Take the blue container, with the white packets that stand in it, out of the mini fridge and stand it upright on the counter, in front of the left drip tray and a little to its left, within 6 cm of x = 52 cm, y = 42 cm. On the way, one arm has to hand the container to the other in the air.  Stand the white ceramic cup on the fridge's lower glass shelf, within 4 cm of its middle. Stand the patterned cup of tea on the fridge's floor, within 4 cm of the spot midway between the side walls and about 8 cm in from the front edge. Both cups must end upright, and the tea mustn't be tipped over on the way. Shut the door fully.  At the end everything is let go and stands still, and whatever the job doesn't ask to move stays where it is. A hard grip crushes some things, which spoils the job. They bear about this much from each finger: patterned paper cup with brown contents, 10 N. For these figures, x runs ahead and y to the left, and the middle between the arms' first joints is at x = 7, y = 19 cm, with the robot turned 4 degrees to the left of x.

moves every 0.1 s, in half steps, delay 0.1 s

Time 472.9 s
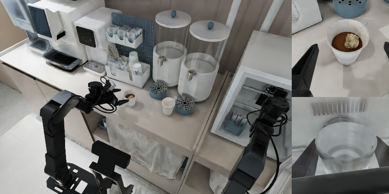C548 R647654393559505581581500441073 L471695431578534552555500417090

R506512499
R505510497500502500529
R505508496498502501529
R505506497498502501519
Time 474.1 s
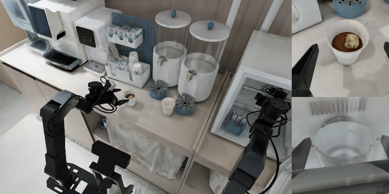C548 R648655393560503580580500440101 L471695431578534552556500417090

hold
hold
hold
L504510505
L509522509
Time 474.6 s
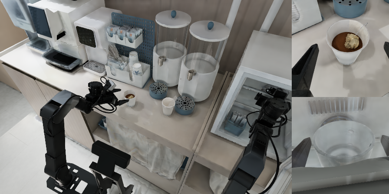C548 R648655393560504580580500440101 L472695432578534552556500417090

L516552515
L525572515
L533574517496500502495
L537566517496502502495
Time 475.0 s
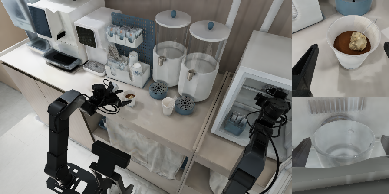C548 R648655393560504580580500440101 L475704435578533553556501417089

L535542517498502501495
L530524517500500500495
L517510507502500499495
L507504501502502499495
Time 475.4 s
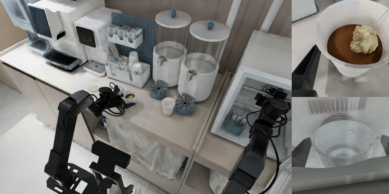C548 R648655393560504580580500440101 L480712438578535553556500417083

L502502499500502500495
L501502497498500501495
L501502497498500501495
L501500497500500500495
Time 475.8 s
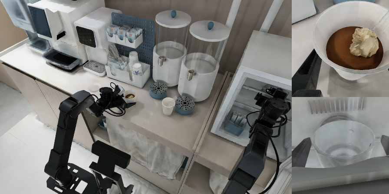C548 R648655393560504580580500440101 L481712439578534553556500417076

L501500497500502500495
L501500497500502500495
L500500500500500500495
L500500500500500500495
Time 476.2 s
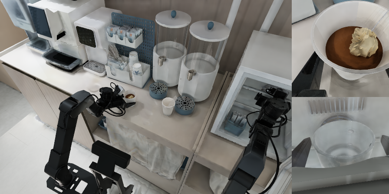C548 R648655393560504580580500440101 L481712439578534553556500417069

L500500500500500500495
L500500500500500500495
L500500500500500500495
hold
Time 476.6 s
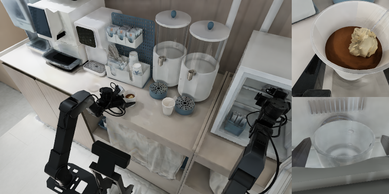C548 R648655393560504580580500440101 L481712439578534553556500417065

hold
hold
L500500500500500500508
hold
hold
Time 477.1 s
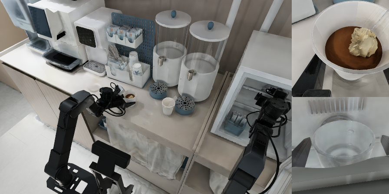C548 R648655393560504580580500440101 L481712438578534553556500417065

hold
R497498493 L500486500
R492498488 L500472500
R477492471 L505442496
R467486456 L510408493
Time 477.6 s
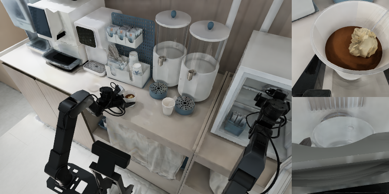C548 R647656391560505580580500440101 L481712438577537551556499417065

R450486433 L541406460506506495500
R438490419 L566428426506510495500
R433512412 L590470392502516499500
R433530412 L597488380500516500500
